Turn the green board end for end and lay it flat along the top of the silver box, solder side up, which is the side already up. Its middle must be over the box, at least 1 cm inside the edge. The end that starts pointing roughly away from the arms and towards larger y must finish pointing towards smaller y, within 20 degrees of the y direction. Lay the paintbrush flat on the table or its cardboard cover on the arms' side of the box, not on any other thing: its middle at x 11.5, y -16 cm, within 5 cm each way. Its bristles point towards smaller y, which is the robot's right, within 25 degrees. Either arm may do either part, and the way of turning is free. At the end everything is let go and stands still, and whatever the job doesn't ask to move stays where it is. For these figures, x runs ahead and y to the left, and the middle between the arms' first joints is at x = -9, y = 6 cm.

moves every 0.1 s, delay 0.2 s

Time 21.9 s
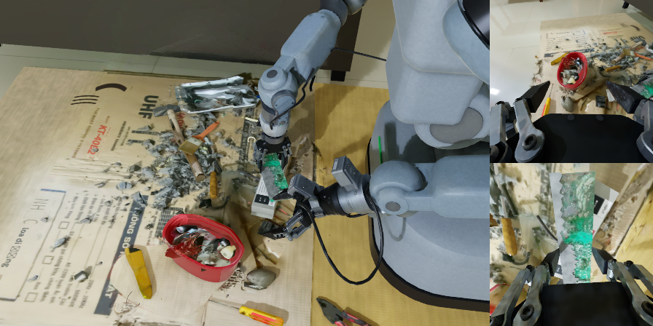C547 R521761482499600501599501514062e576663549 L512719411422559520526502597101e652643368

R503504501500519499490
R506506498499520499490
R506507499498521499490
R506508500498513498490
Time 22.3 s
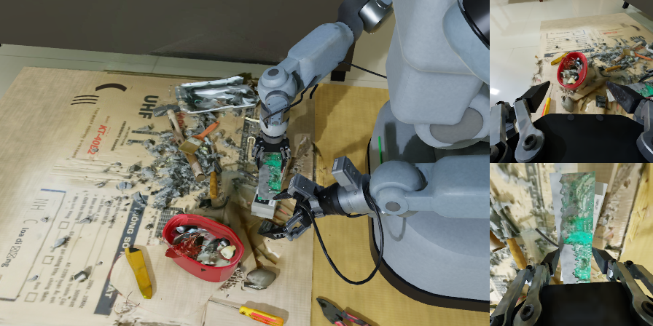C547 R521762483498600502599502488062e589671540 L512719411422559520526502597101e652643368

R505509500499506499490
R502509501e512505482
R503508498e512506480
R505509498499502498490
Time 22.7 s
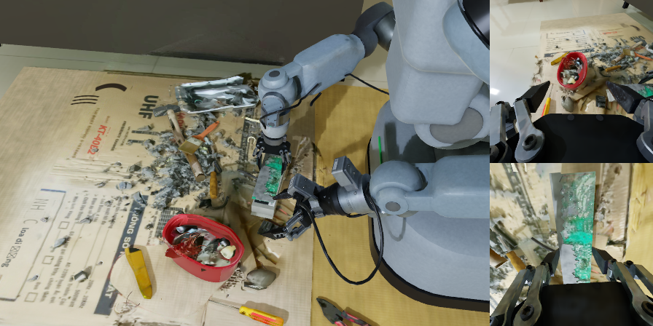C547 R521765484499600501597502476062e598676530 L512719411422559520526502597101e652643368

R503506501
R501502500
hold
hold
